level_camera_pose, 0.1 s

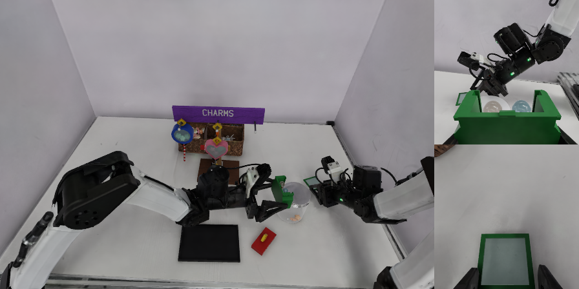R 355 648 522, -29 57 77, 94 2 34, 52. L 173 539 406, 99 4 13, 13 -3 -99, 74. Camera 691, 1 67 75, 100 -2 0
R589662380471557577594502534052 L543635351599504513513497401074

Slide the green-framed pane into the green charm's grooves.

R591659371474565572596509527049 L543633352597503524524502403068
